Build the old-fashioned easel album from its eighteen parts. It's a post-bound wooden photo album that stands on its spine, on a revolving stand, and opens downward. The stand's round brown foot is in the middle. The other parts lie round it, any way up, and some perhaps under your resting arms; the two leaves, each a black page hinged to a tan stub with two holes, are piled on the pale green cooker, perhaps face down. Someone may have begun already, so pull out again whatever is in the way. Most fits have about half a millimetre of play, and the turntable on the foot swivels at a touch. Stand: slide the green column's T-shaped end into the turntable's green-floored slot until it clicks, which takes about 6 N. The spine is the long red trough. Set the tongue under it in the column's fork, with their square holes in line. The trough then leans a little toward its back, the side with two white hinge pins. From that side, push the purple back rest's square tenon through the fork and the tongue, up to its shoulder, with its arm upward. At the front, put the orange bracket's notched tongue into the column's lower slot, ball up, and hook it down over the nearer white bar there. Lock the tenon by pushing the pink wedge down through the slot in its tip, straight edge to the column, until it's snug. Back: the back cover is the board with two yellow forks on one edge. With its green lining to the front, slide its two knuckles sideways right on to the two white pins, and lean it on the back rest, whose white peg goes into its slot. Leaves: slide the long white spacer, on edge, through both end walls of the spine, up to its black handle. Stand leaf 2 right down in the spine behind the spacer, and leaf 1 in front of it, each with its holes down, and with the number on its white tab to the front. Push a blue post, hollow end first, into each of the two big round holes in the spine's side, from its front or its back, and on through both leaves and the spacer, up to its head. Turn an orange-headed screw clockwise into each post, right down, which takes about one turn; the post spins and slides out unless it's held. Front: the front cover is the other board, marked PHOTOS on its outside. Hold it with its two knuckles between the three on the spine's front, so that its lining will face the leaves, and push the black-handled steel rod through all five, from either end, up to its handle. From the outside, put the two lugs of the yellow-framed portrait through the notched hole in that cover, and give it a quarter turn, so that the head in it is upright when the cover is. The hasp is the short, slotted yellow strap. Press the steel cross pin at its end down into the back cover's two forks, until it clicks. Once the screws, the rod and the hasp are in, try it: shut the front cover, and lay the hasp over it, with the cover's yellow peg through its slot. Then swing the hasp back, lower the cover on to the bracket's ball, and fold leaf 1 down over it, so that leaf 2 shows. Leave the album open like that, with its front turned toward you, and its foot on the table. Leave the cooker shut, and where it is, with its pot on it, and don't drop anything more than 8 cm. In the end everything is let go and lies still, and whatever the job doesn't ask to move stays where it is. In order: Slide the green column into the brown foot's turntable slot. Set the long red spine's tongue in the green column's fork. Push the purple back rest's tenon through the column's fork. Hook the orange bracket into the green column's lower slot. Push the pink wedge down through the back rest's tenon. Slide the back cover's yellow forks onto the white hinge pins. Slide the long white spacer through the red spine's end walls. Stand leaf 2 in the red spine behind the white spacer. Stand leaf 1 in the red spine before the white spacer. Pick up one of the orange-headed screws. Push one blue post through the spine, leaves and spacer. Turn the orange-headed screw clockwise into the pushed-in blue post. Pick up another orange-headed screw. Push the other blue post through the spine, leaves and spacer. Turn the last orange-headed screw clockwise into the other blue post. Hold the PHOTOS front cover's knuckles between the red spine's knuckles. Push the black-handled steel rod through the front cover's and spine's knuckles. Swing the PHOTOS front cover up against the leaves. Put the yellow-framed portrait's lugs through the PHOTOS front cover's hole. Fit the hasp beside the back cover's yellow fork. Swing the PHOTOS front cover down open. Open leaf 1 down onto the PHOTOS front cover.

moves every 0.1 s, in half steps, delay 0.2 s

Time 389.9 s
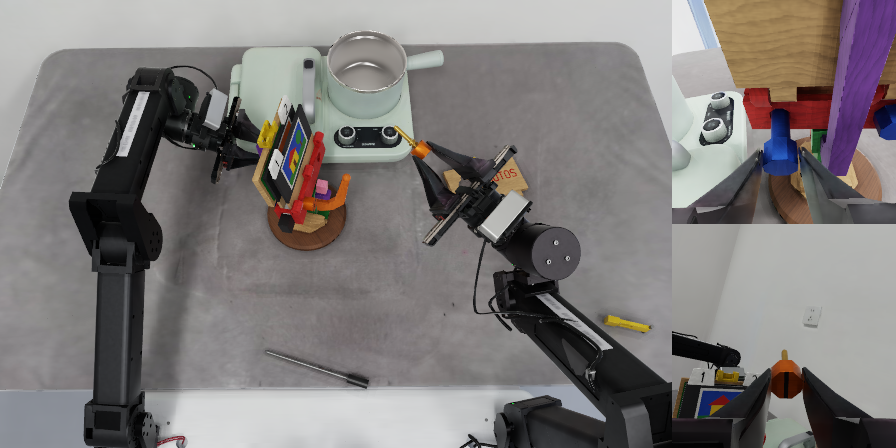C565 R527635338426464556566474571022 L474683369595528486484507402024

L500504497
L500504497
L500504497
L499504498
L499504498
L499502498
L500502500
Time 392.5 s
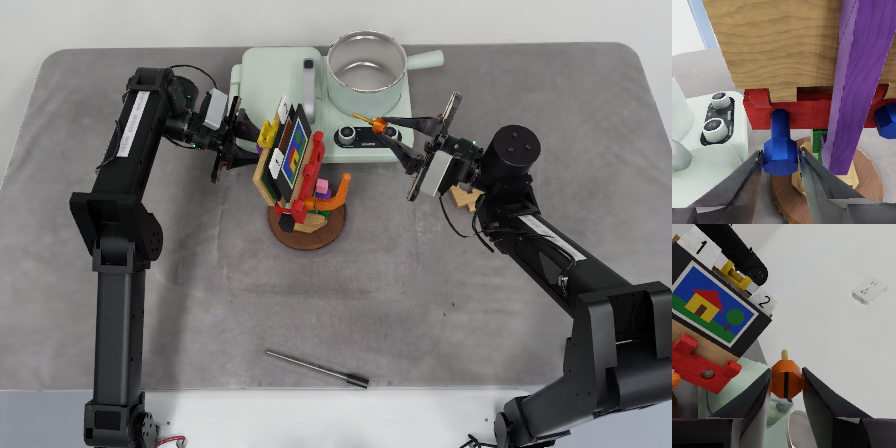C565 R515658364409506541521422559022 L474683369595528486484507402024

R474584512538450471490
R480572503537452482490
R486554495530458492490
R490544493524464499490
R493530490518472504490
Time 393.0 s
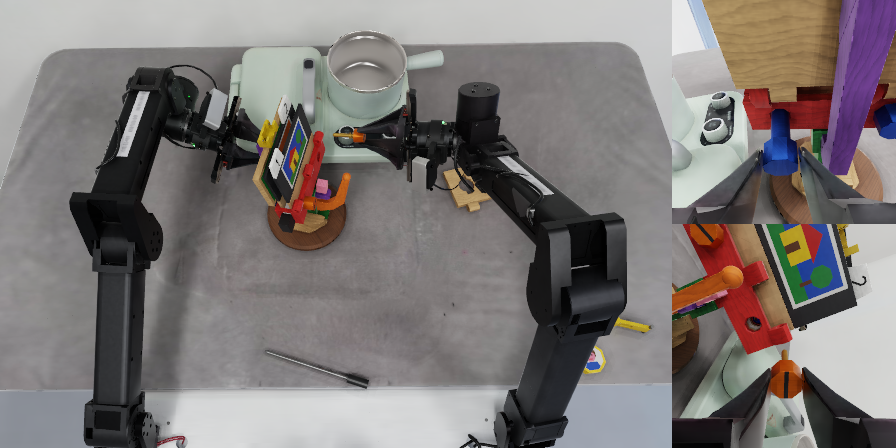C565 R510676370403521513485407534022 L474683369595528486484507402024

R494524489512478506490
R497512490504486505490
R500506490498492504490
R500502490497494502490
R500504490495494504490
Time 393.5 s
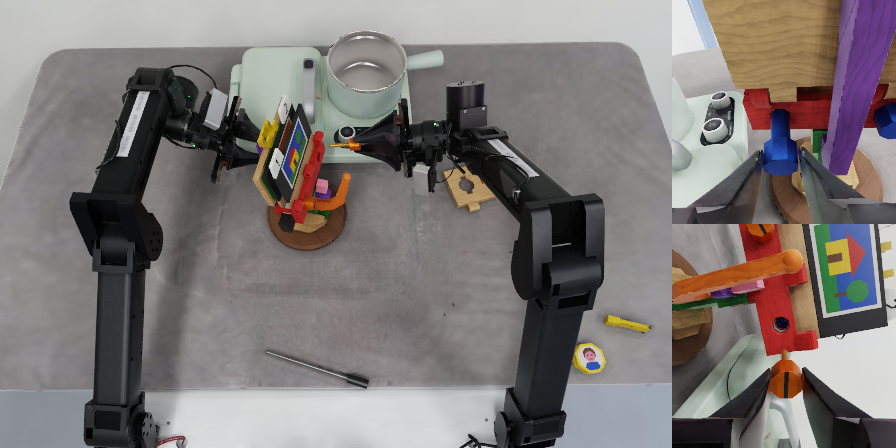C565 R509680370402520503481404521022 L474683369595528486484507402024

R498504491495494504490
R500504493495496504490
R500504493495496504490
R500504493495496504490
R498504491494496505490
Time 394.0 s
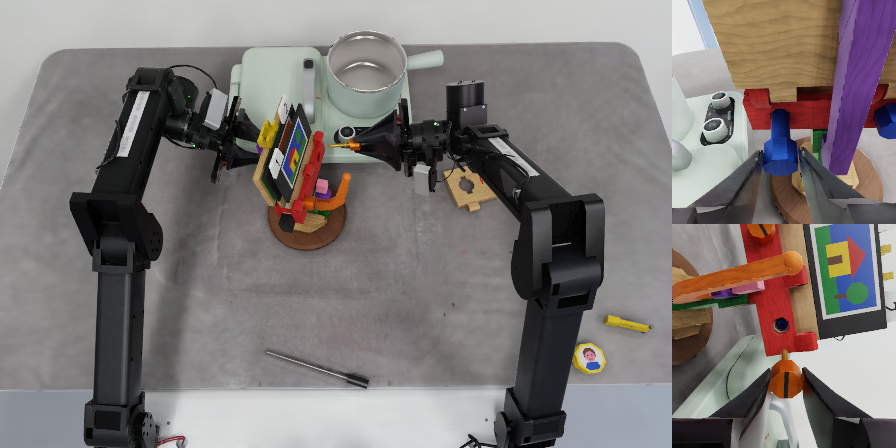C565 R509680370402520503481404521022 L474683369595528486484507402024

R498504491494496505490
R500504490494496505490
R501502492494496505490
R500502490494494505490
R500500493495494504490
